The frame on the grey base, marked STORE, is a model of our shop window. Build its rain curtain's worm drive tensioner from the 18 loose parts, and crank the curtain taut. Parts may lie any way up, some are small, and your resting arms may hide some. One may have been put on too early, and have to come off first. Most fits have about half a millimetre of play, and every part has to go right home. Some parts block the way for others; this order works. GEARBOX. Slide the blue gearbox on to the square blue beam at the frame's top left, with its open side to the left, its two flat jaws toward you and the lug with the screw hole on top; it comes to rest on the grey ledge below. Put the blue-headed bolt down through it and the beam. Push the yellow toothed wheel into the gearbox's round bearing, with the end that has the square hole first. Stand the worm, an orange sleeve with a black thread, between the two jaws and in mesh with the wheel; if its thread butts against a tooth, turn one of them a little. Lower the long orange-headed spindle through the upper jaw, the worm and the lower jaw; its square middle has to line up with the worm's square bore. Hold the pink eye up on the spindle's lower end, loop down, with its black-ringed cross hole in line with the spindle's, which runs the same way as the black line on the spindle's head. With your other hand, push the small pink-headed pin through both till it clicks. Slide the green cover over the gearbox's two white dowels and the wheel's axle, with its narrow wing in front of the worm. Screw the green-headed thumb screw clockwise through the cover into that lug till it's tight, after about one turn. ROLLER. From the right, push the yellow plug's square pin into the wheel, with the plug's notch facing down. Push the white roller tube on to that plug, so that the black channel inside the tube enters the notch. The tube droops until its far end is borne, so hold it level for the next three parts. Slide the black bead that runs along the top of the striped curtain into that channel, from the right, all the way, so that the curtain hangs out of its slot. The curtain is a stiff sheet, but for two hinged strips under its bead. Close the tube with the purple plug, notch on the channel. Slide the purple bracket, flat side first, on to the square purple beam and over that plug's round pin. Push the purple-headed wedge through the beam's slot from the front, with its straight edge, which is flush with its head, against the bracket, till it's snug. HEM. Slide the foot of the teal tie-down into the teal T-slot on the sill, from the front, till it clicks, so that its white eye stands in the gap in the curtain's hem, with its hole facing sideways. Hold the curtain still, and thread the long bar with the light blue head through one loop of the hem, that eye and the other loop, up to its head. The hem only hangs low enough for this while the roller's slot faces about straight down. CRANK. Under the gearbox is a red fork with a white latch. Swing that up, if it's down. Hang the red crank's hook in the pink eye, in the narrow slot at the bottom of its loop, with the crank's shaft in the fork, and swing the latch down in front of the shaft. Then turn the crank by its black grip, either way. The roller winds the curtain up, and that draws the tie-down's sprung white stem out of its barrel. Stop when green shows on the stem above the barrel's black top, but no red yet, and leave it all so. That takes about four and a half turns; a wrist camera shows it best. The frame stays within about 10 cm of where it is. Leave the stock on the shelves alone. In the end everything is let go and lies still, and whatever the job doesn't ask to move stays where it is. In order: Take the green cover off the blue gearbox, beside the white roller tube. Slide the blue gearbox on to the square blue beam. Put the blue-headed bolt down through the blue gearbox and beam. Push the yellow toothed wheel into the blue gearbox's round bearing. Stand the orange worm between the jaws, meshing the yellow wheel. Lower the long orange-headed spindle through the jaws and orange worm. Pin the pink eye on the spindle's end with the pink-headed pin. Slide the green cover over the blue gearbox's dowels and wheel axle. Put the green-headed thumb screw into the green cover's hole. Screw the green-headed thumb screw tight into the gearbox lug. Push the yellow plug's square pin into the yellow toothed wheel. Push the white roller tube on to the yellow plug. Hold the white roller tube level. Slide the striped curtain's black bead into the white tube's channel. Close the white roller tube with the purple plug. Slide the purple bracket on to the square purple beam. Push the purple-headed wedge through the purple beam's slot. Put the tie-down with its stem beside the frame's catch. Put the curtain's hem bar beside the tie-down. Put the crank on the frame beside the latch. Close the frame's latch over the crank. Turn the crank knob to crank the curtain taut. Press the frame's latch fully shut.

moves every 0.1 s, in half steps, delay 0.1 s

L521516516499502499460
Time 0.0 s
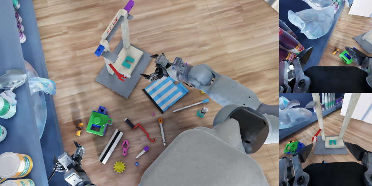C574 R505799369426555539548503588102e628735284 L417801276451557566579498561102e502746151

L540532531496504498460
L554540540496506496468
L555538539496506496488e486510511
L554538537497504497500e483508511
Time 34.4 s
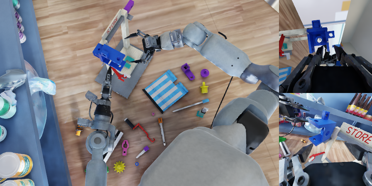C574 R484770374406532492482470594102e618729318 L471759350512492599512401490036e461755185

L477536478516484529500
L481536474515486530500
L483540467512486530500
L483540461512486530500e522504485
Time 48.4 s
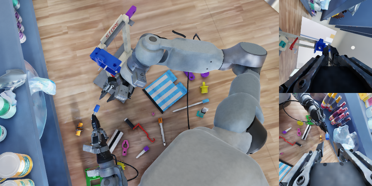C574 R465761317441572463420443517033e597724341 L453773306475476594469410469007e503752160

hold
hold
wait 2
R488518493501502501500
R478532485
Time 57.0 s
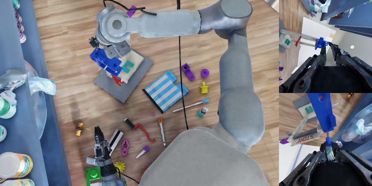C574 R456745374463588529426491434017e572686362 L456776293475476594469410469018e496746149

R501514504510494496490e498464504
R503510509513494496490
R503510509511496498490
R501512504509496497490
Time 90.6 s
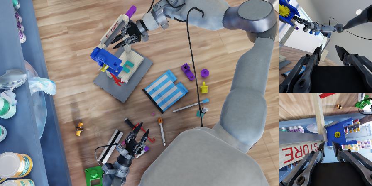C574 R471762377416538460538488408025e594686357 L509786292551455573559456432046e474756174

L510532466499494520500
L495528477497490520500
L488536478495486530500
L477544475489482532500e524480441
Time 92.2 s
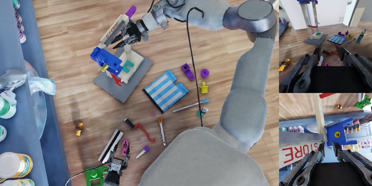C574 R471762377416538460538488408025e594686357 L480820283523531592597503475046e486743145

L455512507490490515500
L443528504480490519500
L449516507485492517500
L446512510488492517500
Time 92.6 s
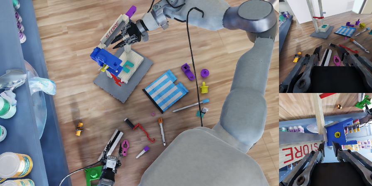C574 R471762377416538460538488408025e594686357 L471824284513542590597511480046e487743145

L435524506481490521500
L443516510485492517500
L442512514485492517500
L432522509480490519500
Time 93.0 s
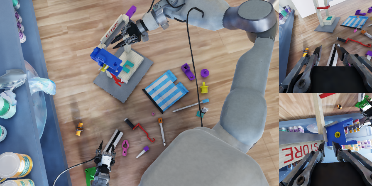C574 R471762377416538460538488408025e594686357 L460830284503555584597520483046e485744147

L442512514485492517500
L444514514485494517500
L437522512481494518500
L439516514485494517500
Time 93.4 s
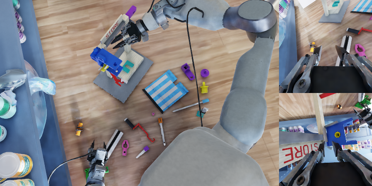C574 R471762377416538460538488408025e594686357 L448835285491565575594530485046e483747151

L437518512484496515500
L438526507480496516500
L437520512483496516500
L466510510491496508500
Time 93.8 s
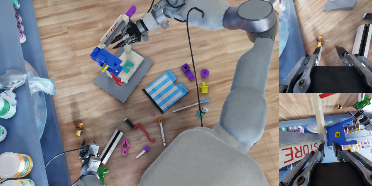C574 R471762377416538460538488408025e594686357 L436839286481572566591539483046e479750157

L471510508493498507500
L469514505490498510500
L466510507491498508500
L474508505494498505500
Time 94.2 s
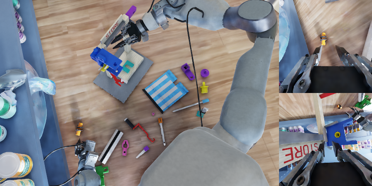C574 R471762377416538460538488408025e594686357 L431841287477575562589542482046e476751161

L477508502494498505500
L481506504494498505500
L483504505496500504500
L483504505496500504500
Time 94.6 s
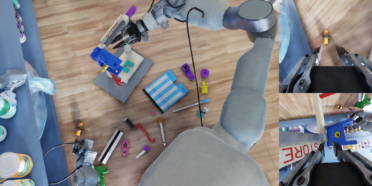C574 R471762377416538460538488408025e594686357 L427842288474577559588544482046e475753163

L483506502496498504500e507508516
L486504502e511508514
L490502501
L492502497
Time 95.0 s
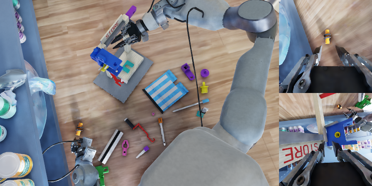C574 R471762377416538460538488408025e594686357 L425843288472577557587545481046e476753165

hold
hold
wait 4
R529500490493504496521 L511480498503506509500
R557498479486508491521 L524460494509512516500
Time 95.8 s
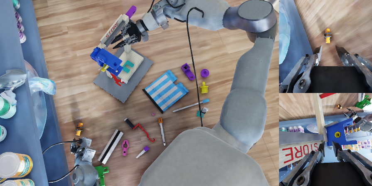C574 R472762376416538460537486408030e596685356 L424842288471576558586548481046e476753164

R573498475485512490516 L538450491511514517500
R544498480489508494500 L531470492507508510500
R538508470486508491500 L534462495509510513500
R545518463482512487500 L538448491514516520500
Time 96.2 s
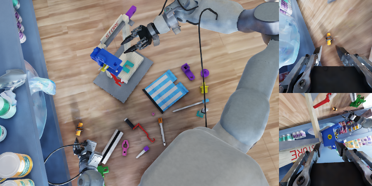C574 R483762372416539463529475408045e606682352 L429833287467568565578559479046e478749156

R548520466483512488500 L544456489509514516500
R534528463482514487500 L543454490509514516500
R524536458479516484500 L543440493514516520500
R522534460482512487500 L540454490512514516500
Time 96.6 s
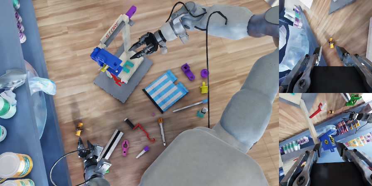C574 R491768366416543467516461409045e612681349 L436823285465557574566571477046e480744148

R515538461483512488500 L543454490512514516500e514474465
R508546462482516484500 L544444489514516520500e511470462
R507542461483514485500 L539454488511512514500
R501542460483514485500 L539454488509512516500
